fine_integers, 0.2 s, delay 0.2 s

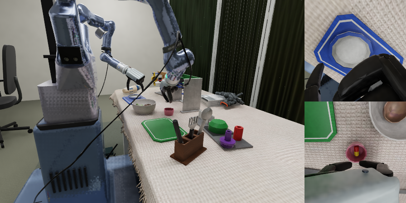R 393 -81 64, 15 -1 -99, -3 100 -1, 14, tips -11 79 129, -9 117 135, -16 85 83, -34 84 78, -53 89 76. L 291 259 62, -12 -13 -99, 75 -67 0, 99, tips 20 38 128, 20 153 136, 23 85 77, 39 86 69, 57 92 62. Camera 102 -782 286, 27 92 -28, 96 -28 0
39257,-8064,6382,-512,29941,-131,1365,-1113,7868,12920,-928,11671,13537,-1640,8479,8318,-3420,8392,7824,-5343,8915,7559,29135,25942,6182,27949,12534,-2433,9916,1951,3766,12761,2047,15280,13582,2264,8498,7731,3915,8634,6909,5658,9237,6235

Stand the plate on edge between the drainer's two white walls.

39224,-8032,6364,-519,29944,-129,1951,-1113,7886,12913,-926,11651,13529,-1641,8478,8325,-3423,8391,7833,-5343,8915,7558,28817,26632,5232,27777,12830,-2369,10394,1954,3802,12769,2054,15244,13588,2264,8498,7730,3914,8634,6909,5660,9237,6238
